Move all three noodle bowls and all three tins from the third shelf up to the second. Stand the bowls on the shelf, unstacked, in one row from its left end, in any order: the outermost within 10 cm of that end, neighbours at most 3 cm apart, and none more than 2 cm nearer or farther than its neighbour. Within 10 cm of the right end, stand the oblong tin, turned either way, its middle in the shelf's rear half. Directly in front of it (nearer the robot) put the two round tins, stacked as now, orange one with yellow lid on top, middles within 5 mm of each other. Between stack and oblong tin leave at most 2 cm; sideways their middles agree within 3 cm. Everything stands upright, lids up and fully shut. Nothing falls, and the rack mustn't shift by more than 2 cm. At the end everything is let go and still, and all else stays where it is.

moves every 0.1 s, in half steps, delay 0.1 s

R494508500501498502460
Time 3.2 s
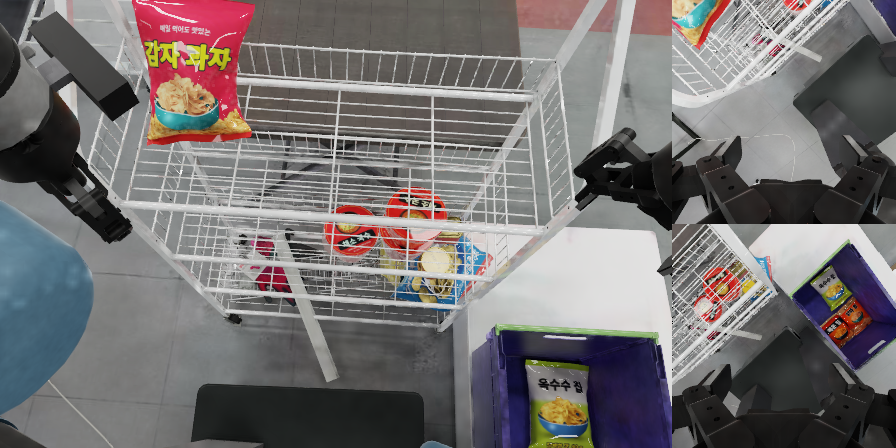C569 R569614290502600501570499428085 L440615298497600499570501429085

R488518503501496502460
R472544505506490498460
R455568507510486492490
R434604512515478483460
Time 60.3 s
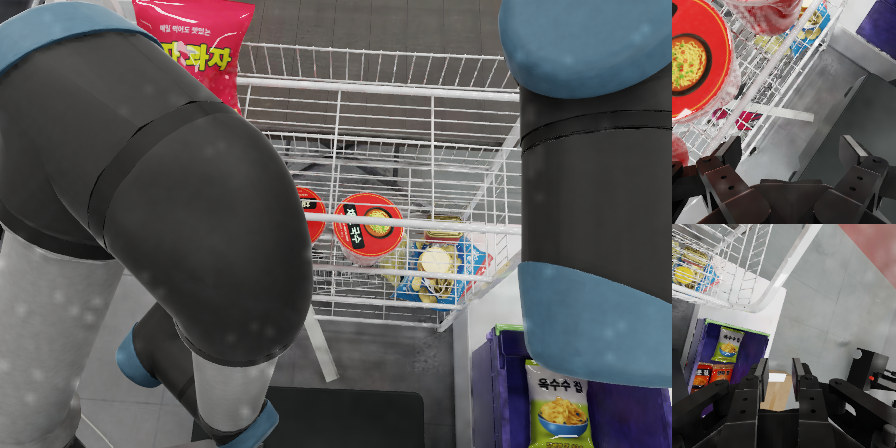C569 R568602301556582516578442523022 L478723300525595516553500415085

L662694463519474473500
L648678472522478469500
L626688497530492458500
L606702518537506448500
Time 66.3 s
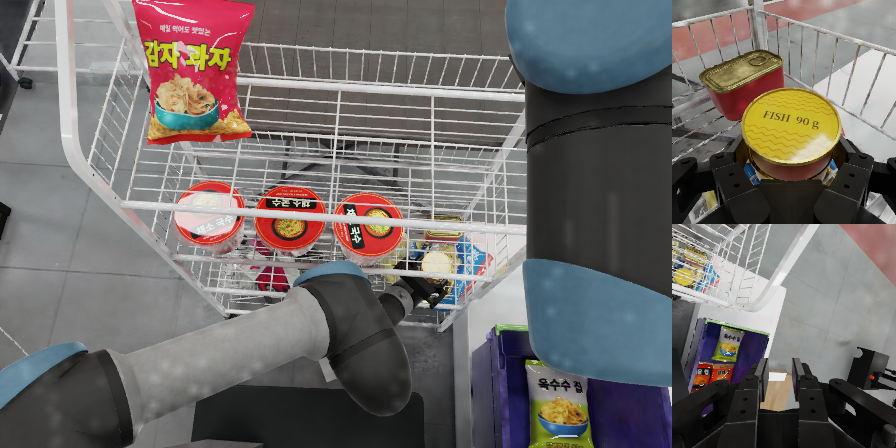C569 R569602301555582515579442523022 L564808336562551560569500428071

L528496437
L523504454
L517504474
L511504485
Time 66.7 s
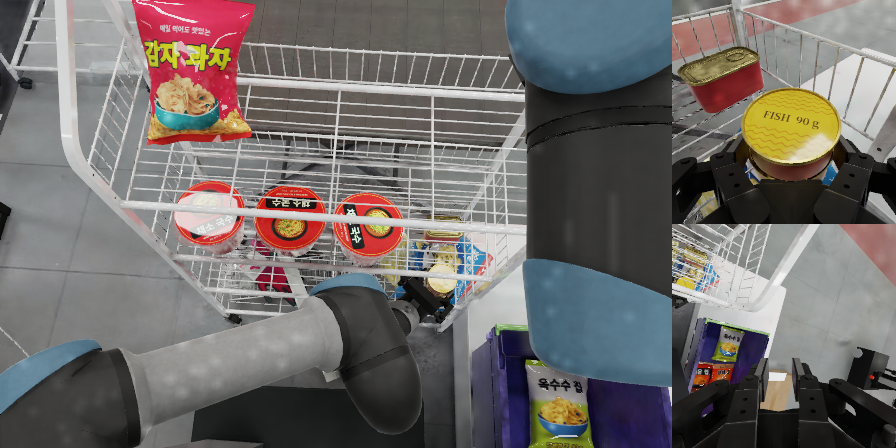C569 R569602301555582515579442523022 L567808328562551560569500428071

L508502493
L507500495
L505500496
L505500496
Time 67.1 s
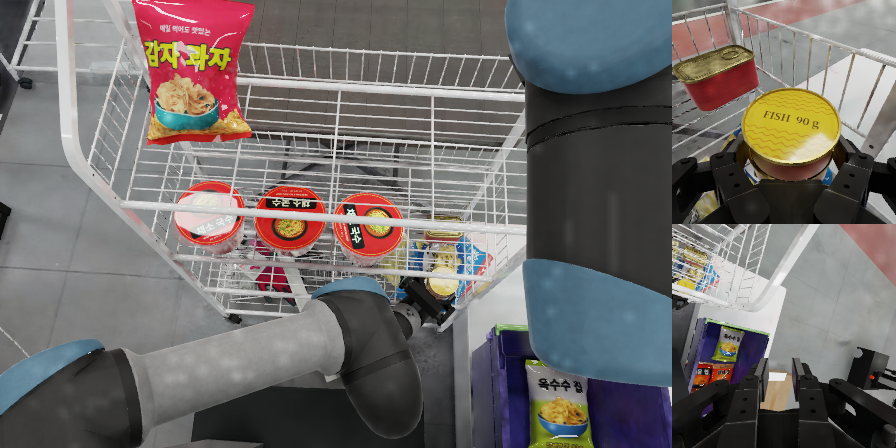C569 R569602301555582515579442523022 L567808327562550560569500428071

L503500497
hold
hold
hold
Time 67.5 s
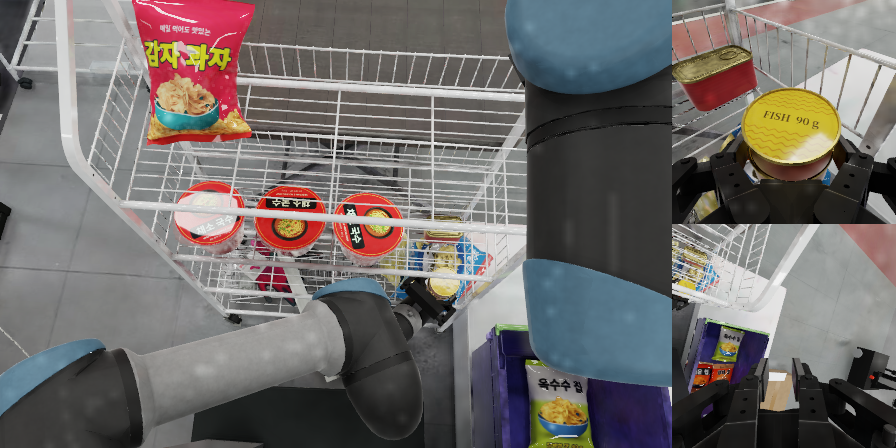C569 R569602301555582515579442523022 L568808327562550560569500428071

hold
L498500501500500500514
L498498501500500500514
L498498501500500500514
L497496499500500500514
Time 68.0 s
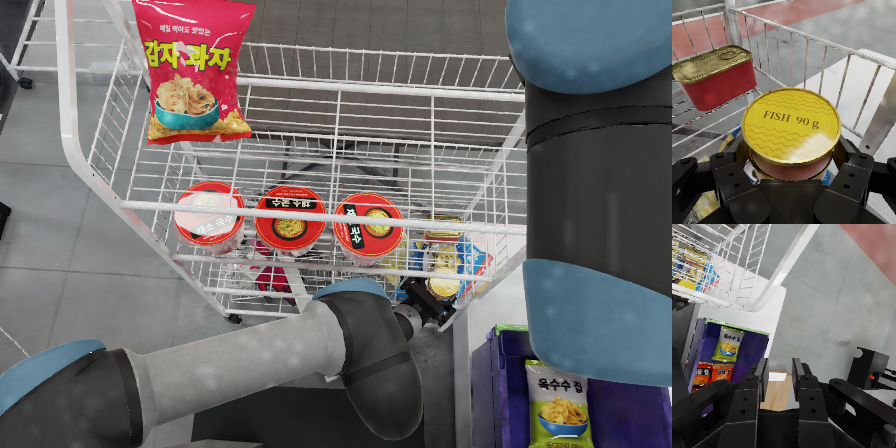C569 R569602301555582515579442523022 L568808326562550560569500428071

L491488493500500500514
L486478486
L473454470
L460434456
